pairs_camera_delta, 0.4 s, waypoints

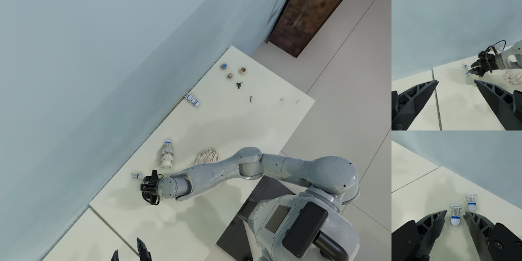R -245 270 943, -70 18 69, 1 -97 26, 41. L -247 425 712, -38 -53 76, 88 -46 12, 79. Camera 1045, 0 -26 -96

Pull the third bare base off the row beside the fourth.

R: position x=+3 y=-26 z=-86 rotation rx=-0.1 ry=-0.5 rz=+0.8 grip=+7 | L: grip=+1
